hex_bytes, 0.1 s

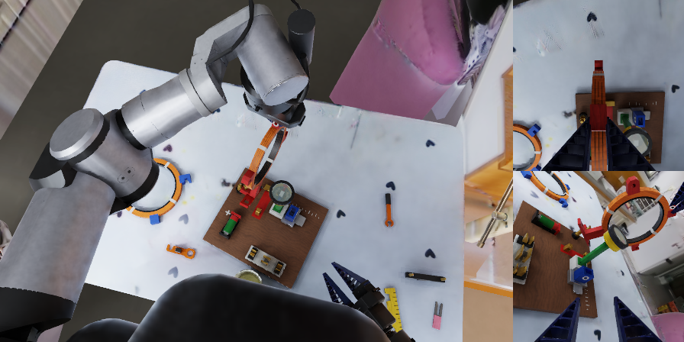R 159 743 62, -55 27 79, 41 -74 54, 35. L 45 628 364, 14 96 23, 88 -1 -48, 16. Camera 915, 0 93 37, 100 0 0

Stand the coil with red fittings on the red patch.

800800800800800800A8A7F6839827800800800FFF
